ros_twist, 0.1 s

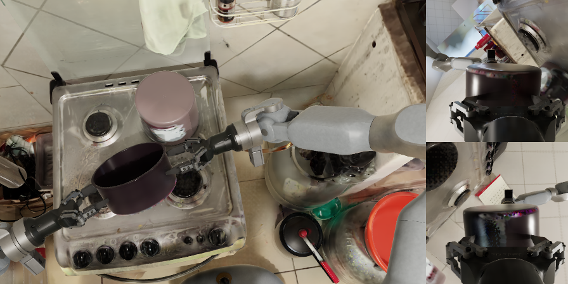R 417 124 178, -21 98 -4, -65 -11 75, 102. L 376 261 177, 38 -92 -1, 61 26 -75, 102. Camera 153 46 1030, 33 -5 -94, -16 -99 0

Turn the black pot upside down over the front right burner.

right_twist: {linear: {x: -0.009, y: -0.021, z: 0.024}, angular: {x: 0.00, y: 0.40, z: -0.16}}
right_gripper: {position: 0.102}
left_twist: {linear: {x: -0.005, y: -0.025, z: 0.023}, angular: {x: -0.19, y: 0.29, z: 0.12}}
left_gripper: {position: 0.102}
